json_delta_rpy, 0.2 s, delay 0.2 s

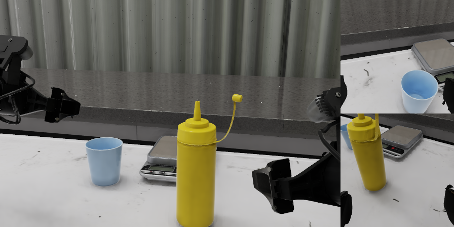R 178 -175 144, 77 54 -33, 58 -82 2, 100. L 296 240 179, 92 -22 -33, -24 -97 -3, 100. Camera -270 -129 336, 93 24 -27, 25 -97 0

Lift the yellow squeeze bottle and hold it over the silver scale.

{"right": {"position": {"x": 0.3, "y": 21.0, "z": 0.8}, "rotation": {"roll": 1.8, "pitch": 1.3, "yaw": 1.6}}, "left": {"position": {"x": 18.3, "y": -20.8, "z": 0.8}, "rotation": {"roll": -0.6, "pitch": 0.7, "yaw": -5.4}}}
